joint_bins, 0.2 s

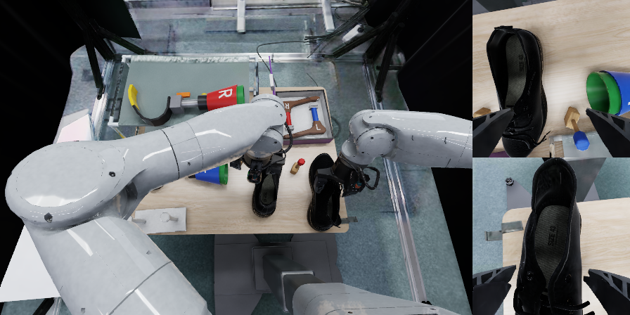R joints -11 -56 -24 -91 3 -31 66, 285 -108 90, -42 6 -91, 14 99 0, 77. L joints 1 -44 21 -106 18 -37 -68, 341 148 158, -9 2 -100, 17 99 0, 77. Camera 165 202 792, 32 0 -95, -1 -100 0

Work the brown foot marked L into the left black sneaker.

143 131 133 127 147 123 145 252 128 128 128 128 128 128 128 253
